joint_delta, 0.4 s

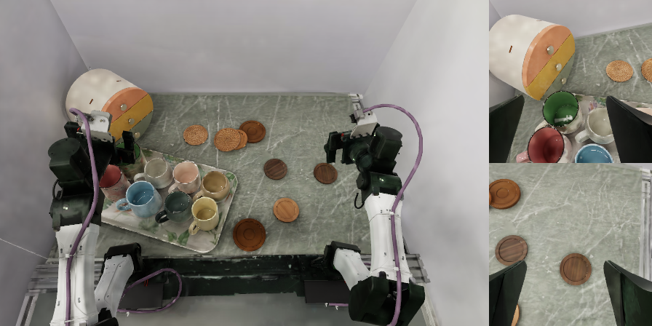R joints -12 54 50 -21 -19 -13, 316 -321 256, 91 15 -38, 19 -98 7, 85. L joints 8 41 53 -21 11 12, 283 320 333, 99 -6 -15, -8 -98 -16, 92. Camera -177 5 958, 51 -4 -86, -2 -100 4

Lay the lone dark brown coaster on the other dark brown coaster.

R454649585407451452478
